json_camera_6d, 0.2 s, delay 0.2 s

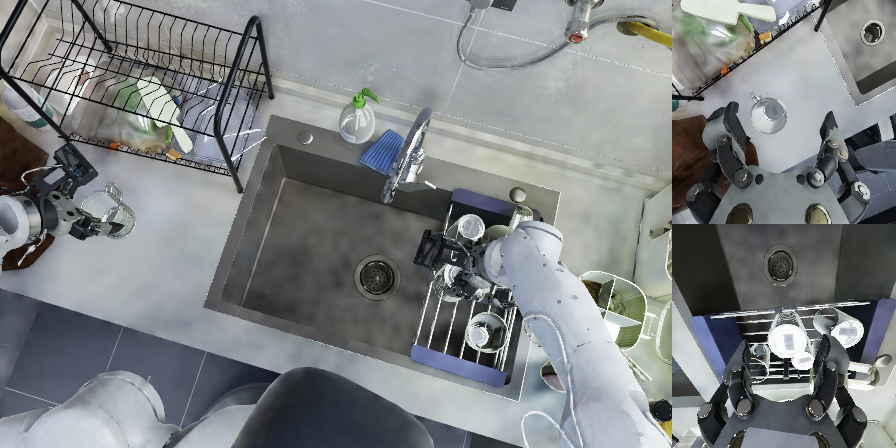R 231 90 1119, -28 16 95, 37 -89 26, 90. L -424 -33 1046, 42 -18 89, 70 69 -19, 101. Camera 1173, 0 -27 -96
{"right": {"position": [0.231, 0.090, 1.119], "rotation": [-0.886, -0.421, -0.197, 0.367, -0.894, 0.258], "gripper": 0.090}, "left": {"position": [-0.424, -0.033, 1.046], "rotation": [0.582, -0.697, -0.419, 0.696, 0.693, -0.188], "gripper": 0.101}}

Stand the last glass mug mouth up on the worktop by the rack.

{"right": {"position": [0.245, 0.088, 1.123], "rotation": [-0.898, -0.412, -0.155, 0.368, -0.895, 0.251], "gripper": 0.091}, "left": {"position": [-0.424, -0.033, 1.047], "rotation": [0.582, -0.697, -0.418, 0.695, 0.693, -0.189], "gripper": 0.102}}
